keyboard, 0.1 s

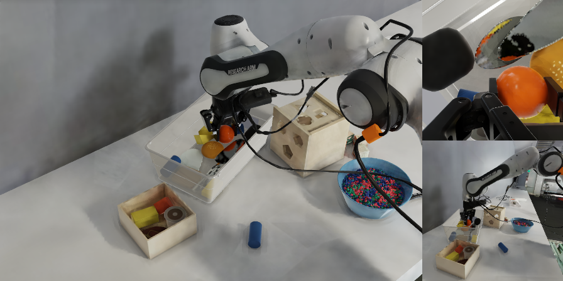R 40 953 1150, -1 100 1, -90 -1 -43, 49. Camera 993, 0 65 76, 100 0 0

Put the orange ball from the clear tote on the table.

> d1 r22 s1 x40
